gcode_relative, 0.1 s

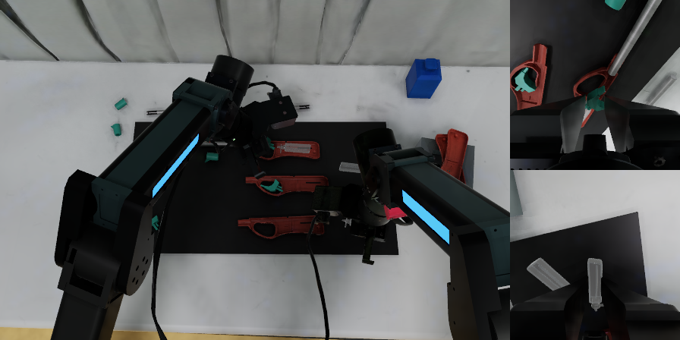R 373 -173 17, 0 0 -100, -98 20 0, 13. L 511 20 38, 16 -38 -91, 93 37 1, 20. Camera 140 -6 853, 36 4 -93, 4 -100 -2

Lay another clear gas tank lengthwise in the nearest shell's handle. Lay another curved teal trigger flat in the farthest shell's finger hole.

T1 G91 G1 X0.0 Y0.0 Z0.0 A0.0 B0.0 C0.0 S2.5
T2 G91 G1 X0.0 Y-0.1 Z0.6 A0.0 B0.0 C0.0 S8.0
